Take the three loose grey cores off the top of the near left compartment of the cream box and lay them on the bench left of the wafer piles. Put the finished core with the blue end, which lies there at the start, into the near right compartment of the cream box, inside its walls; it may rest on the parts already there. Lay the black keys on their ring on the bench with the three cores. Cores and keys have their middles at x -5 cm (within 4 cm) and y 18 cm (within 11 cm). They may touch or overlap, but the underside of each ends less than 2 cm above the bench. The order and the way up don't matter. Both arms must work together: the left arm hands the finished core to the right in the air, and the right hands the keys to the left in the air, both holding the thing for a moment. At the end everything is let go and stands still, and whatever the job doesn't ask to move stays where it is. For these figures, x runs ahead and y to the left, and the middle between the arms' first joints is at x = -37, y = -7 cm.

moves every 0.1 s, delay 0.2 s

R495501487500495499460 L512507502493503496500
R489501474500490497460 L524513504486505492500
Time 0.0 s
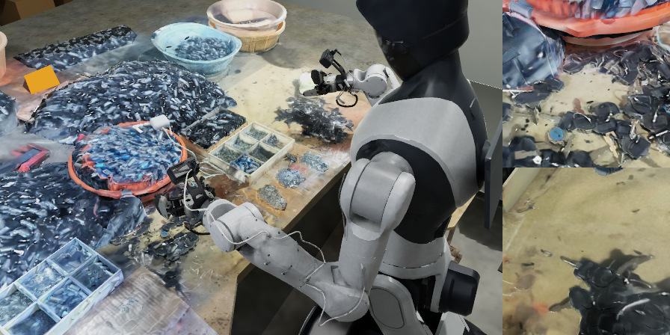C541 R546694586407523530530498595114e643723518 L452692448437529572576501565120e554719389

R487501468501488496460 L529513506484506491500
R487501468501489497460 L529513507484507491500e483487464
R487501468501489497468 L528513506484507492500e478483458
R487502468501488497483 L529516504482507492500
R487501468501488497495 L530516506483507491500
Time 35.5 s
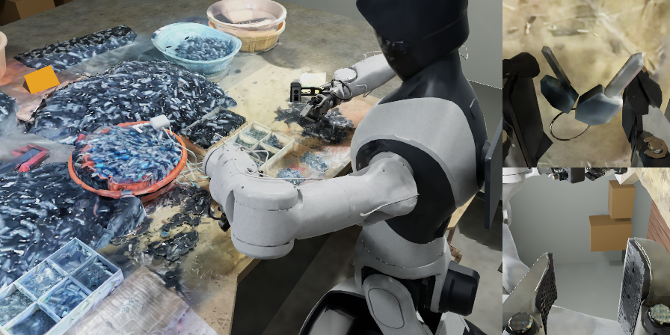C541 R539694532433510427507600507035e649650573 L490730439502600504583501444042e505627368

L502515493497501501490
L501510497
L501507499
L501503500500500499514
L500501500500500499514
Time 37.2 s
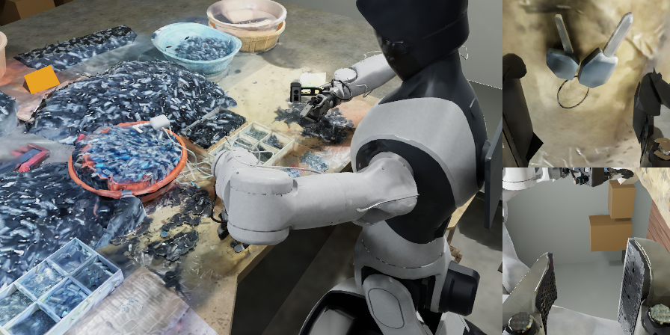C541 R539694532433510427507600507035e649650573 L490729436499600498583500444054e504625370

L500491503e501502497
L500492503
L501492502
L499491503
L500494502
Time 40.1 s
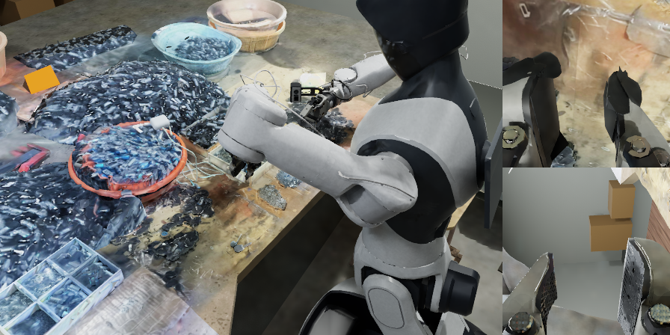C541 R539694532433510427507600507035e649650573 L493714489488599503588512454022e501616415

L503501535501498502500
L502501531501498502500
L502501527501498502500
L501501521
L500501512e501508509
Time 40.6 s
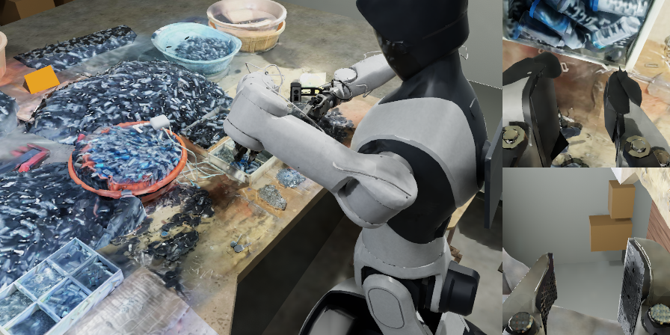C541 R539694532433510427507600507035e649650573 L495714505485599505589515457022e503621428

L500501509500499500500e500507507
L501501510
L501501510500499501500
L500501508
L500501507
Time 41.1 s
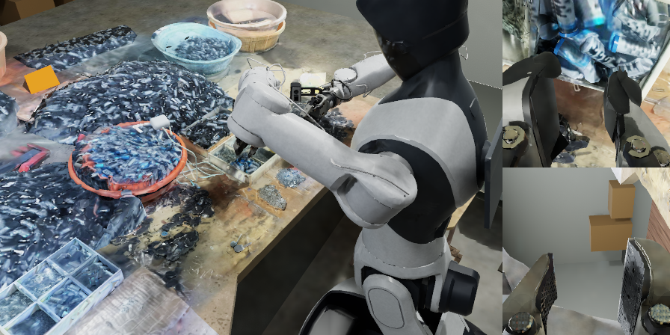C541 R539694532433510427507600507035e649650573 L495714512484599505590516458022e505623434

L500501506
L501501506500499500500
L501501506
L500500504
hold
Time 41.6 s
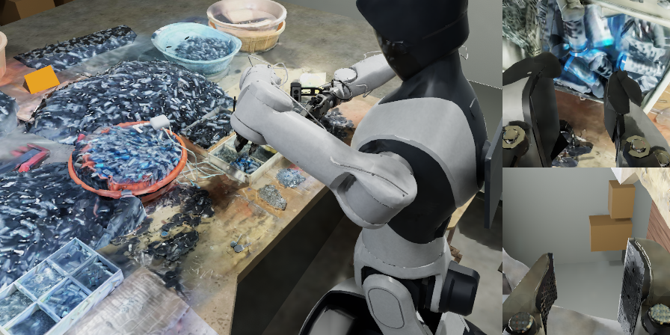C541 R539694532433510427507600507035e649650573 L495714515484599505590517459022e506624437

hold
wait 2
L498514502500498500500
L496526505
L495526502
L496520500
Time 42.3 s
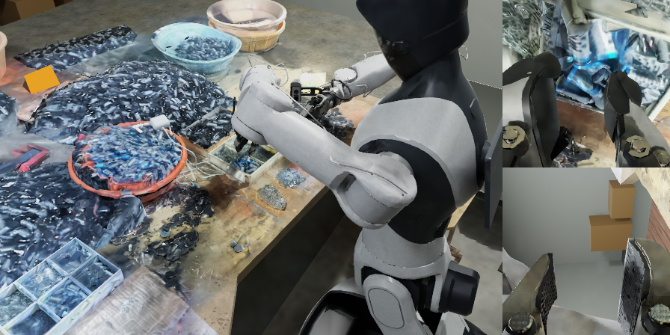C541 R539694532433510427507600507035e649650573 L495719517484599505590517461022e506626439

L496513500
L497510500
L497506500
L498504500
L499502500500499501478
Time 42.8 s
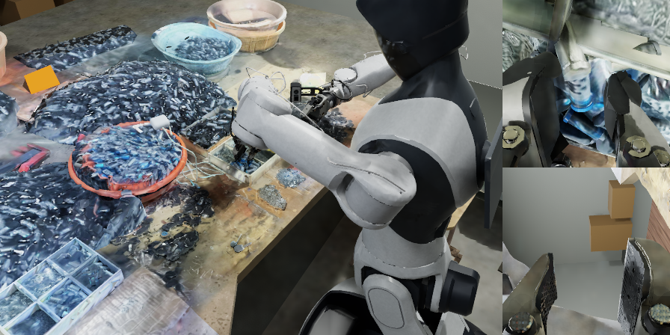C541 R539694532433510427507600507035e649650573 L494725517484599505591516461022e506631441

L499501499500499501478
L499501499500500500489
L499501499500500500489
L499501499500500500489
L499495498
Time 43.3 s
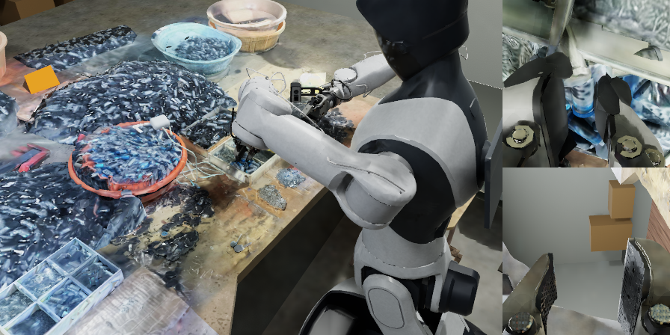C541 R539694532433510427507600507035e649650573 L494725517484599505591517462012e506630441

L500489498
L500473499
L499462500
L498473501e498493493
L498490501e497501496
hold
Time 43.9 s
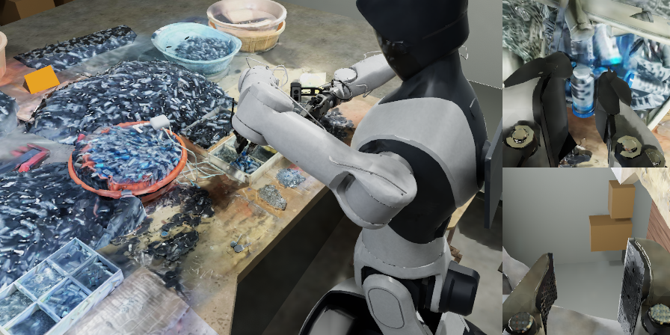C541 R539694532433510427507600507035e649650573 L494714517483598505591517462011e506626439

hold
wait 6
L501501485500495499490
L502501471500489498490
L501500465500488498490
L502500464500488498490
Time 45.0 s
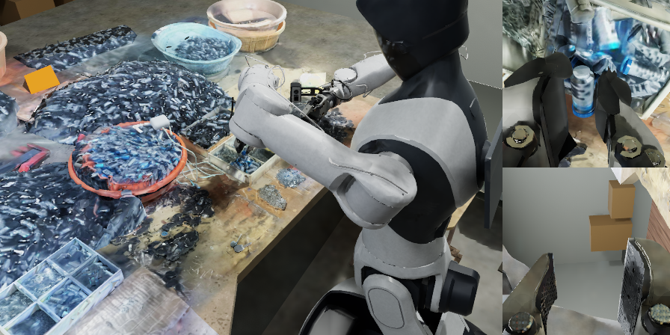C541 R539694532433510427507600507035e649650573 L494715511485599504594516470011e504626434

L502500464500488498490
L502500465500488498490
L502500465500488497490
L502500465500488497490
L502501465500488497490
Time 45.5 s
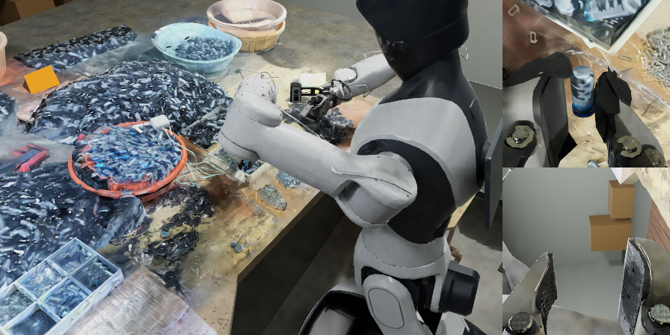C541 R539694532433510427507600507035e649650573 L496715493488599501599512492011e499623419

L502502465500488498490
L502504465500488498490
L503506466500488497490
L502509467500487497490
L502510467500487497490
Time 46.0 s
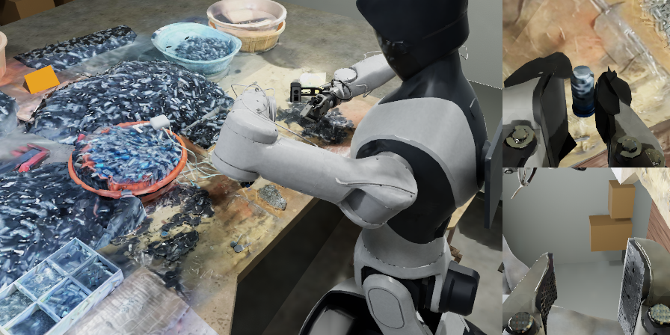C541 R539694532433510427507600507035e649650573 L497717475493600499599507514011e497623403

L502513467500488497490
L502516469501488498490
L503519470500487498490
L503522471500488497490
L503525474500488496490
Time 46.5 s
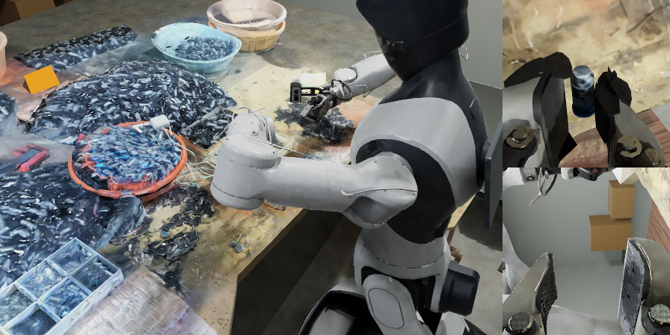C541 R539694532433510427507600507035e649650573 L498725458498600498592503539011e497627388

L503527475500487497490
L503521483499492498490
L503515491e499512494
L501509497e499509497
L501506499
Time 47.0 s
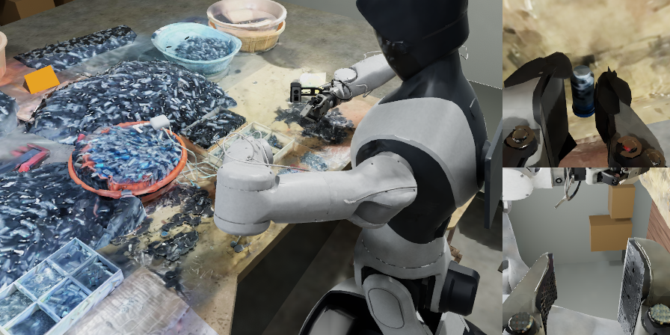C541 R539694532433510427507600507035e649650573 L499734450501600498586501551011e497632381

L499502501501500500514
L498500501501500500510
L499500501500500500507
hold
hold
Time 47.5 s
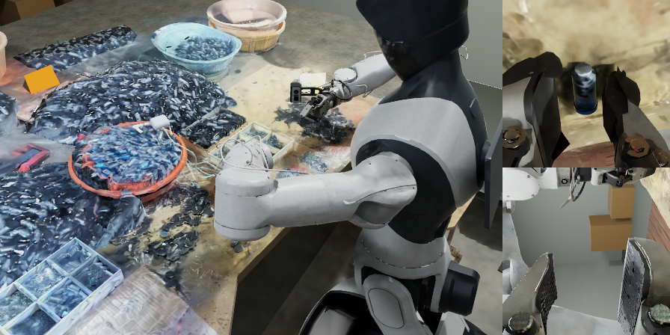C541 R539694532433510427507600507035e649650573 L500736449502600498586500551020e497634380

hold
L499494500
L500487500
L498472506
L498460511
L496473510
L497490505
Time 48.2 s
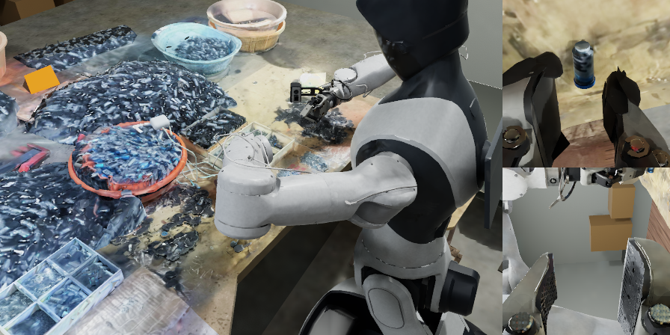C541 R539694532433510427507600507035e649650573 L500725451502600497586500551020e498631380

hold
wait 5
L499496513500499500500
L497491527500497500500
L494488535501496501500
L495489535501496501500
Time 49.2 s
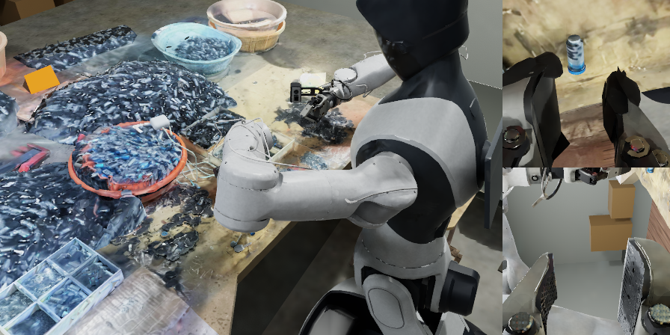C541 R539694532433510427507600507035e649650573 L499721458502600498584500554020e497628386

L495491535500496500500
L495492535500496500500
L495493536500496501500
L496494536500497500500
L496495536500497500500
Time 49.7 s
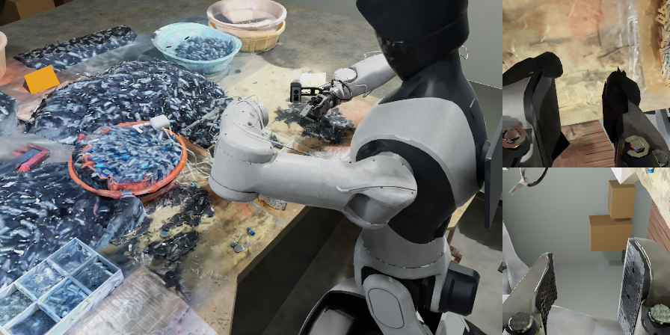C541 R539694532433510427507600507035e649650573 L497717474501600498581500559020e496627401

L495496536501496500500
L496497536501495500500
L496498536500495500500
L496499533500496500500
L497500528
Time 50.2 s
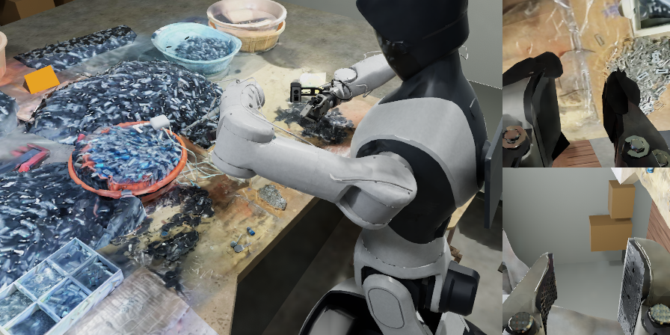C541 R539694532433510427507600507035e649650573 L495715492502600498577500564020e497628416

L497500522500498500500
L499500513
L499500511500498500500
L499500512e507496513
L500501512e507495513
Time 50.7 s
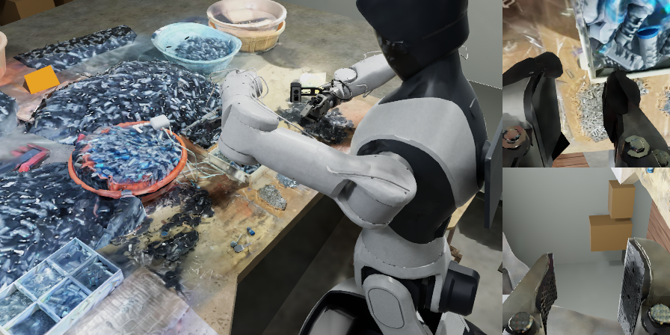C541 R539694532433510427507600507035e649650573 L493714501501600498574500567020e499629427

L496500509500499501500
L496500508
L498500508
L499501507500499500500
L499501507
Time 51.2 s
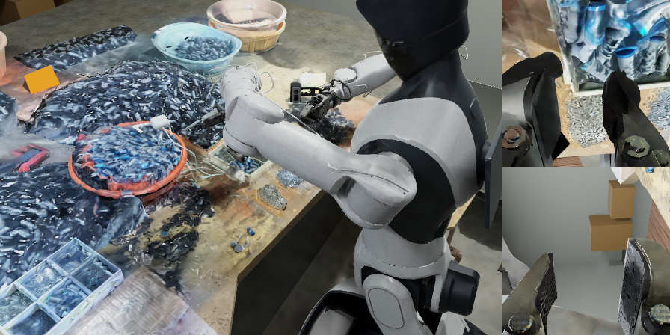C541 R539694532433510427507600507035e649650573 L493714506502600498573500568020e502628432

L499501505
L500502502e503496504
Le503495502
L497500500
hold
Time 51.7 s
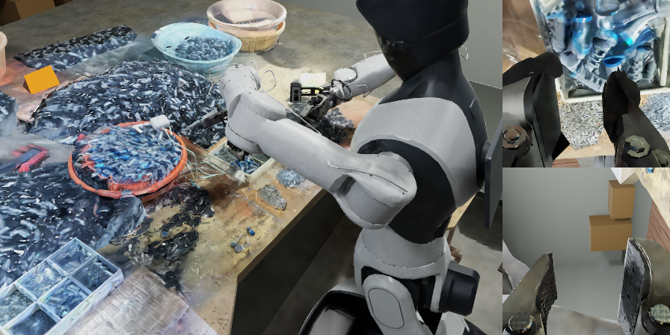C541 R539694532433510427507600507035e649650573 L493715508502600498573500569020e503629435

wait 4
L499512503500496500500
L498525506500493500500
L500527502500496500500
L501521499
L501514498
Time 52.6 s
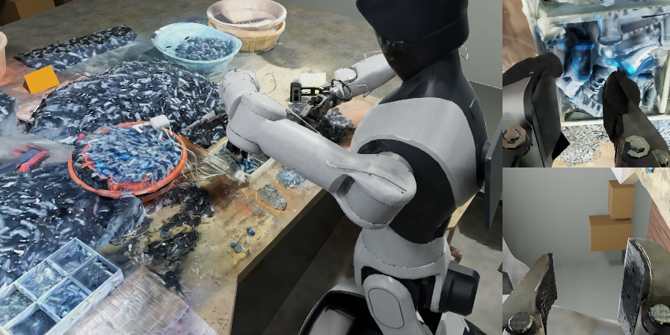C541 R539694532433510427507600507035e649650573 L492721510501600499569500572020e503631436

L501510498
L500506499
L500504499
L500503499499499500479
L500503499499499500479
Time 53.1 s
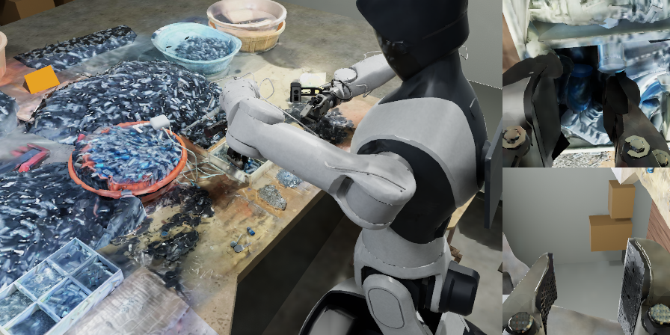C541 R539694532433510427507600507035e649650573 L492725510501600499569500572016e502634437

L500502499500500500489
L500502498500500500489
L500502498499500499489
L500496498
L500490499
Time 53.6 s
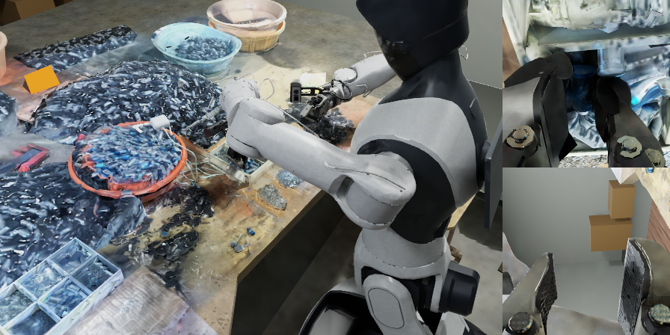C541 R539694532433510427507600507035e649650573 L492725510502600499569500573011e503633437

L500475500
L500463500
L500474500
L499491500
hold
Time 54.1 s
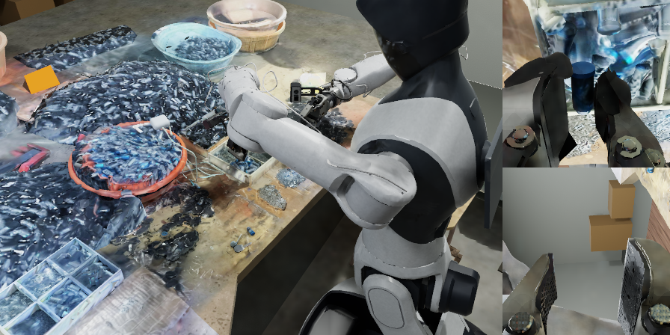C541 R539694532433510427507600507035e649650573 L492714510502600498569500572011e503629435

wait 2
L503500486
L506501474500501500490
L507499469
L508499469
L507499469501502500490
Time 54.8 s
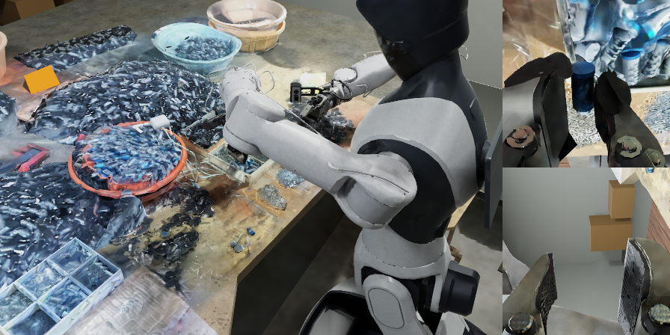C541 R539694532433510427507600507035e649650573 L494715499502600498569500572011e500626426

L507500469
L507502468500502500490
L506504468
L506505469
L506507469500501501490e500494474
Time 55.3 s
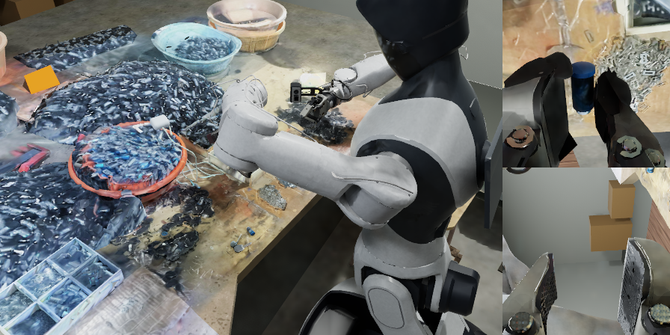C541 R539694532433510427507600507035e649650573 L498716485502600499571499570011e497624412

L506509469500502501490e501495476
L506510469
L506513471500502500490
L506515472
L506518473
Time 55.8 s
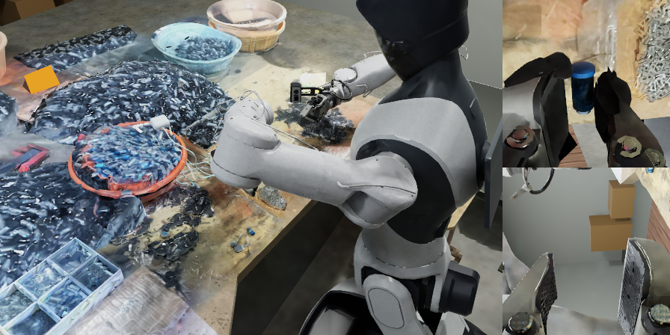C541 R539694532433510427507600507035e649650573 L501721469501600499573500568011e497624398

L506520474500502500490
L506523475
L506524477
L505520484e500504495
L504515492e499501502
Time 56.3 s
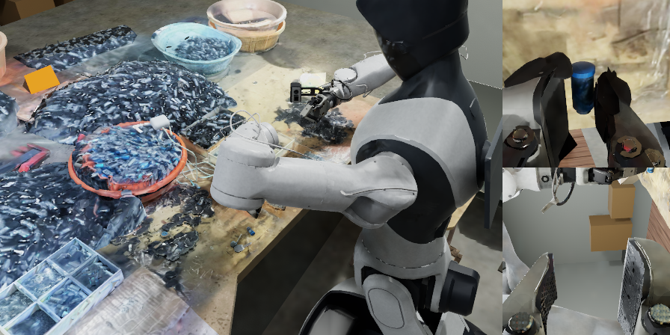C541 R539694532433510427507600507035e649650573 L503731458501600499574500567011e497627391

L501508497
L501505499
L501503500499501499514
L500502500499501500510
L500501500500500500508
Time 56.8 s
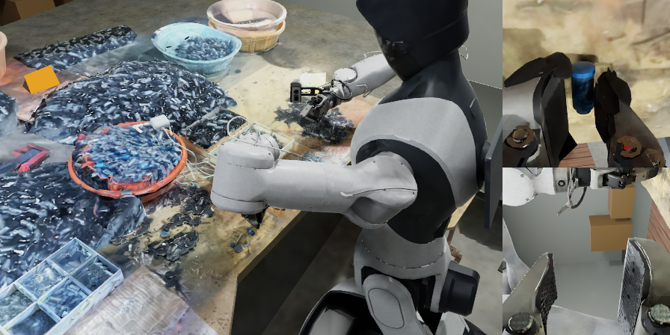C541 R539694532433510427507600507035e649650573 L504735456502600498575500567016e496628390

hold
hold
hold
L500494499
L500488499
L498473505
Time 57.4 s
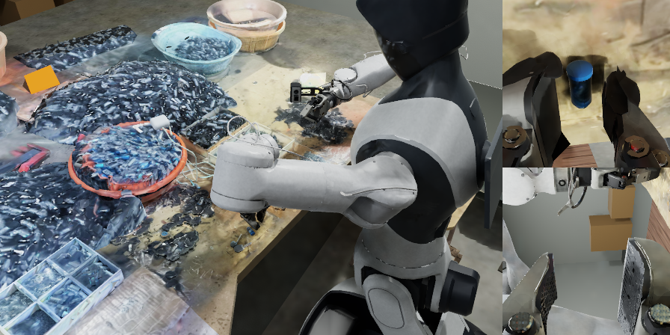C541 R539694532433510427507600507035e649650573 L504734456502600498574500567020e497627390

L498461511
L496472511
L496490506
hold
hold
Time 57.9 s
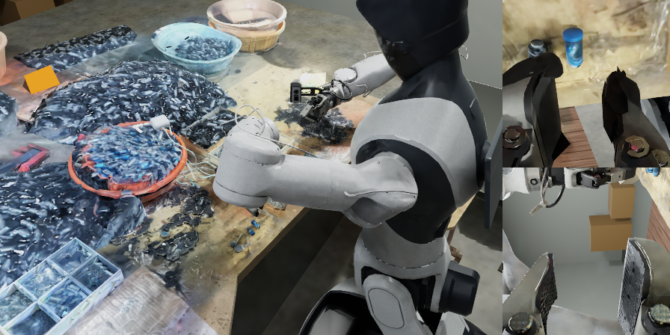C541 R539694532433510427507600507035e649650573 L504723458502600499575499567020e498622390

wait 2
L499493514500499500500
L498488527500497500500
L498488534500496501500
L499490534500495501500
L499491535500496500500
L499492536500496500500
